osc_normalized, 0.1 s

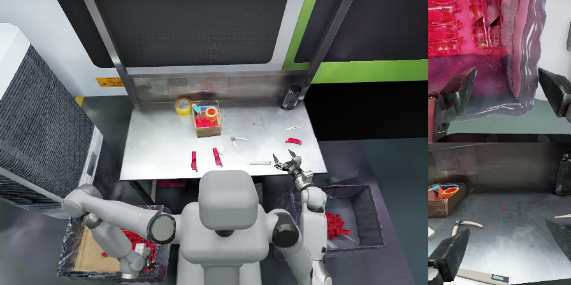R 417 -325 172, 92 28 -27, 29 -96 0, 88. L -96 379 -166, 1 -4 -100, -6 -100 4, 69. Camera -154 38 1262, 50 -1 -86, -1 -100 0

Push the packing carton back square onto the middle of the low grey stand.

[0.000, 0.000, 0.000, 0.000, 0.000, 0.000, -1.00, -0.006, 0.017, 0.003, -0.002, -0.001, -0.017, -0.50]
